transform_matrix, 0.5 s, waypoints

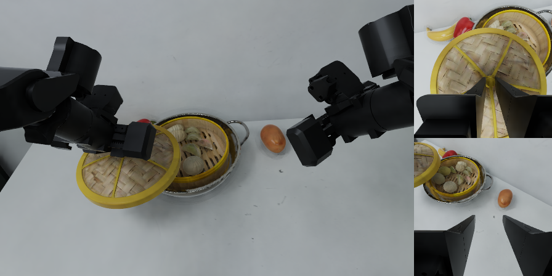R 367 -165 221, 56 38 -74, 56 -83 0, 40. L 395 191 186, 47 -12 -88, -26 -97 0, 11. Camera 35 3 549, 71 3 -70, -3 -100 -8
right matrix: 0.614 0.555 0.561 0.367 0.408 -0.832 0.376 -0.165 0.676 -0.002 -0.737 0.221; gripper: 0.040
left matrix: 0.846 -0.259 0.467 0.395 -0.228 -0.966 -0.123 0.191 0.483 -0.002 -0.876 0.186; gripper: 0.011

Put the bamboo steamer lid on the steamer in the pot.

right matrix: 0.615 0.554 0.561 0.367 0.406 -0.833 0.376 -0.166 0.675 -0.003 -0.737 0.221
left matrix: 0.810 -0.382 0.444 0.476 -0.338 -0.924 -0.179 0.100 0.479 -0.005 -0.878 0.170; gripper: 0.000
